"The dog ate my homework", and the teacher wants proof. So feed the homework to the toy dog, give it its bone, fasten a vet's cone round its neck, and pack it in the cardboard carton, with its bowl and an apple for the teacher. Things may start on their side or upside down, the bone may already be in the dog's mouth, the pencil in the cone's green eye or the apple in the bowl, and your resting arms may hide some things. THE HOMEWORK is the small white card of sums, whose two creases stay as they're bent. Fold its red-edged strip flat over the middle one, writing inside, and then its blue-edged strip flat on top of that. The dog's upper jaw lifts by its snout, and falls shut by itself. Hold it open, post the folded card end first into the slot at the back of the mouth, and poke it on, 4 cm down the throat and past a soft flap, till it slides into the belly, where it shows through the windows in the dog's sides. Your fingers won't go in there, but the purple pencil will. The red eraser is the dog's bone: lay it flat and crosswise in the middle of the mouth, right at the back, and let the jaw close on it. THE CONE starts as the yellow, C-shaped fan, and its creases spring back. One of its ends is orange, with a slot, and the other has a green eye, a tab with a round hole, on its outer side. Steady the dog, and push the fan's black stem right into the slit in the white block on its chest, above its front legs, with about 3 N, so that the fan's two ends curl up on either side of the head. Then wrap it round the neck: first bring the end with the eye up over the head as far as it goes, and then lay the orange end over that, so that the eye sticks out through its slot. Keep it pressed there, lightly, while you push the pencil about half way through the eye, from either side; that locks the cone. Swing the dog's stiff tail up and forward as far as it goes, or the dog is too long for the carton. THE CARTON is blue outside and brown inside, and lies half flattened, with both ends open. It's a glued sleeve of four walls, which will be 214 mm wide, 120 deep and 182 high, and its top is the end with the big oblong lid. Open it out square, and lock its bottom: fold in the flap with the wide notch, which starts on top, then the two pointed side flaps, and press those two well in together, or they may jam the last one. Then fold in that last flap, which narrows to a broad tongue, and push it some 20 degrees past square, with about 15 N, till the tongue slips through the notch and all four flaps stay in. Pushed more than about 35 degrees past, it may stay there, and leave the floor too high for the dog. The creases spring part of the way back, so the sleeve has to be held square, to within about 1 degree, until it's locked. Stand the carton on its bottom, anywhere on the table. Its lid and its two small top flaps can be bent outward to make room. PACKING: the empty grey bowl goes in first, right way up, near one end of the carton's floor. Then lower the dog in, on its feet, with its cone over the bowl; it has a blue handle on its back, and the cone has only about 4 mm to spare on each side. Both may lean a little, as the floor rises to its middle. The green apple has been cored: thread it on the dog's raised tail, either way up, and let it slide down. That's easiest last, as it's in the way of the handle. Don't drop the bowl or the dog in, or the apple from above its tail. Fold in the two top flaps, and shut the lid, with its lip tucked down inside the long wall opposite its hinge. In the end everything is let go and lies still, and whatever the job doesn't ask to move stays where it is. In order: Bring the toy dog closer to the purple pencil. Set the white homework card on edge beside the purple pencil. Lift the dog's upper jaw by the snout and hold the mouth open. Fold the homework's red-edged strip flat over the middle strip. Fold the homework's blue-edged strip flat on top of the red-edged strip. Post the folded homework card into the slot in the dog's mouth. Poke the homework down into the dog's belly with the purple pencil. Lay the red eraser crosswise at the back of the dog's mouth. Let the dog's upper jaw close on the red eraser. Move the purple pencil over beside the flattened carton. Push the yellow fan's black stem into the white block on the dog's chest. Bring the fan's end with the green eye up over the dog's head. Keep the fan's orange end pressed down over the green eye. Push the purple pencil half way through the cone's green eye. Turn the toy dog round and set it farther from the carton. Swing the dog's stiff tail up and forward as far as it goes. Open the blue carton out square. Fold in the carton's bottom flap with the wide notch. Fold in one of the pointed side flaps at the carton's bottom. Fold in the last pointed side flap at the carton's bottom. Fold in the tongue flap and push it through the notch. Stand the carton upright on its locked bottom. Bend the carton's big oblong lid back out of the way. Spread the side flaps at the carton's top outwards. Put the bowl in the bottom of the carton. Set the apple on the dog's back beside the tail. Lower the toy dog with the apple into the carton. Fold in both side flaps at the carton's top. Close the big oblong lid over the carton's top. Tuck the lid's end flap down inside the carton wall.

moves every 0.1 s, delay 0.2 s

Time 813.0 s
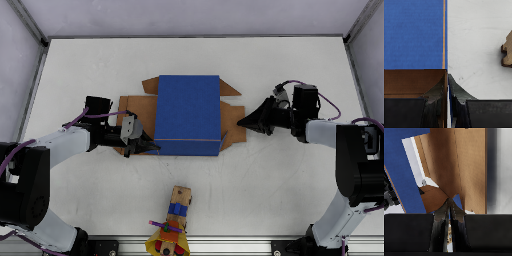C565 R536704352420545541542589484000 L475698328597526498497501400003

R522507512493497501500
R520505512494497501500
R522503516495497501500 L499501499
R524504516494498502500
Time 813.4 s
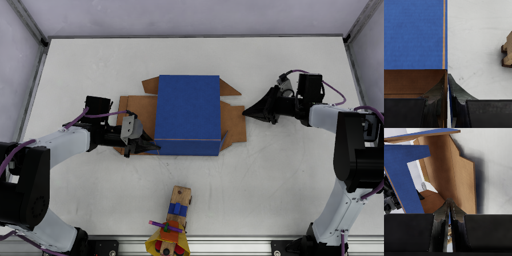C565 R541705361420546539544589484000 L475698328597526498497501400003

R520505512494498502500 L499501499
R519506514494498502500
R517506513494498503500 L499501499
R511506521494498503500
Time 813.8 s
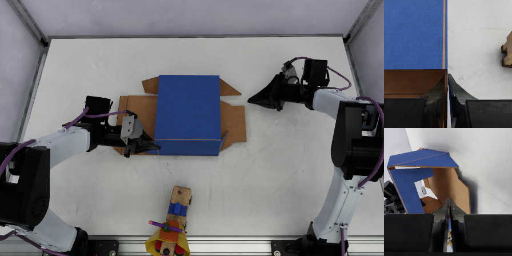C565 R546704371421546539544588485000 L475698328597526498497501400003

R504507523495498503500
R494509520494499503500
R487510517493499503500
R478508508493499503500
